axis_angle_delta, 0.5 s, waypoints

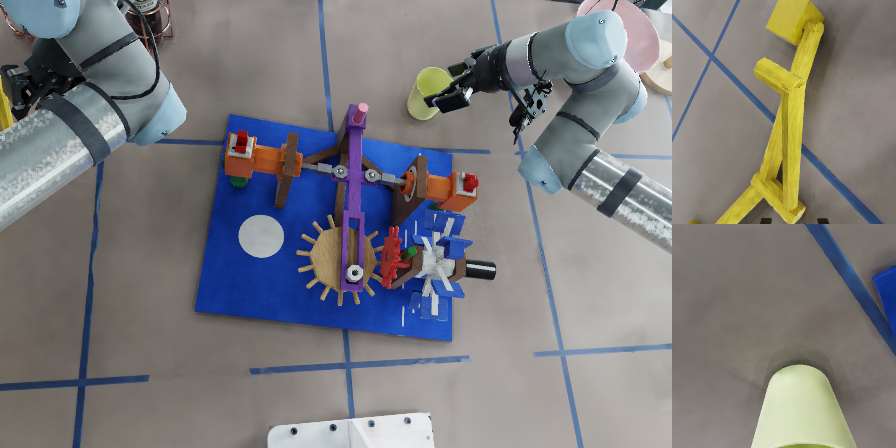R 690 -202 82, 32 38 -87, -77 64 0, 87. L 600 471 97, -27 54 -80, 51 -62 -60, 34. Camera 152 199 850, 32 -22 -92, -8 -98 20

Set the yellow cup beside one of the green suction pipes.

right position: 0.5 0.6 -1.2; rotation: 0.46 -0.52 0.72 0.2; gripper: 8.8
left position: 0.0 0.0 0.0
